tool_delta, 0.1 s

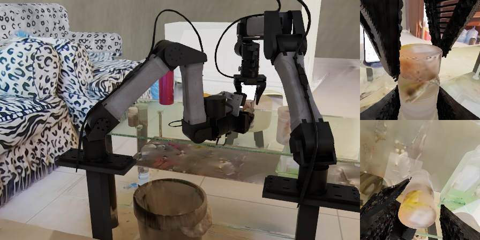R 234 318 1140, 1 100 -3, 100 -1 -6, 54. L 229 367 1134, 68 0 73, 73 -1 -68, 42. Camera 412, 0 32 95, 100 0 0

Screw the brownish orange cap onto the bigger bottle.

R501503468502509501501 L500500495500499501521
